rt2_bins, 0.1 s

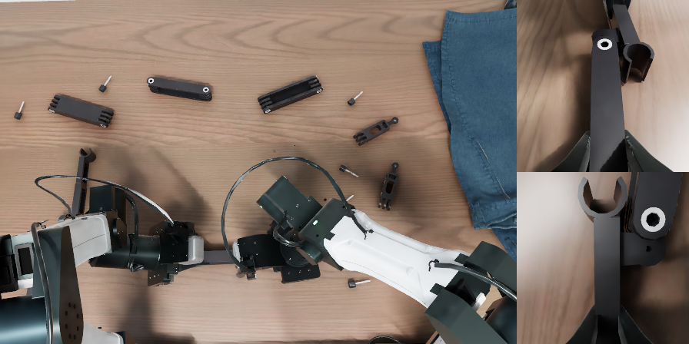R 178 2 28, -6 34 -94, 99 17 0, 11. L 187 136 25, 1 -81 -59, -100 -2 1, 19. Camera 30 19 907, 34 1 -94, -2 -100 -2

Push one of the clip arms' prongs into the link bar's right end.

0 127 129 130 130 126 129 255 128 128 128 128 128 128 223
